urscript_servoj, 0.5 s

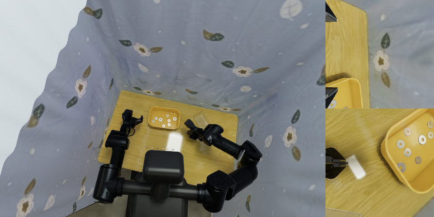R joints -43 -53 81 -101 -58 44 -4, 376 -194 40, 25 29 -92, 77 -64 0, 2. L joints 13 10 -1 -123 7 54 -6, 458 219 161, 80 -15 -58, -18 -98 1, 107. Camera 64 6 1420, 34 1 -94, 8 -100 2
servoj([-0.7498, -0.9283, 1.4125, -1.7708, -1.0121, 0.7712, -0.0695]) # right
rq_move(249) # right
servoj([0.2227, 0.1782, -0.0165, -2.1530, 0.1191, 0.9432, -0.1106]) # left
rq_move(0) # left

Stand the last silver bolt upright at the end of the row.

servoj([-0.4405, -1.0631, 1.4076, -1.9571, -0.9206, 0.2804, -0.3900]) # right
rq_move(255) # right
